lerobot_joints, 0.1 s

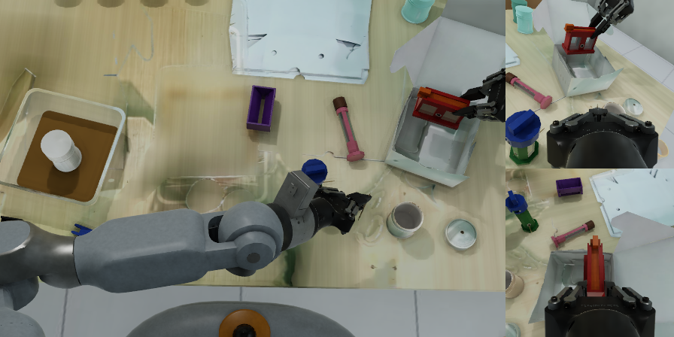R joints 28 40 -96 49 56 4 -63, 598 -382 140, 17 48 -86, 95 -31 1, 26. L joints 15 -67 53 -105 -87 24 -34, 422 -212 128, 38 -69 -61, -70 -65 30, 1. Camera 91 -19 1251, 32 1 -95, 3 -100 0
{"right_j1.pos": 27.6, "right_j2.pos": 39.5, "right_j3.pos": -95.6, "right_j4.pos": 48.8, "right_j5.pos": 56.4, "right_j6.pos": 4.0, "right_j7.pos": -63.4, "right_grip.pos": 26, "left_j1.pos": 15.2, "left_j2.pos": -67.1, "left_j3.pos": 53.5, "left_j4.pos": -105.1, "left_j5.pos": -87.2, "left_j6.pos": 24.0, "left_j7.pos": -34.1, "left_grip.pos": 1}

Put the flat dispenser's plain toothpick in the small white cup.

{"right_j1.pos": 26.5, "right_j2.pos": 40.2, "right_j3.pos": -95.4, "right_j4.pos": 47.0, "right_j5.pos": 56.7, "right_j6.pos": 4.5, "right_j7.pos": -63.4, "right_grip.pos": 0, "left_j1.pos": 12.7, "left_j2.pos": -70.5, "left_j3.pos": 57.6, "left_j4.pos": -101.9, "left_j5.pos": -79.3, "left_j6.pos": 23.8, "left_j7.pos": -29.1, "left_grip.pos": 0}
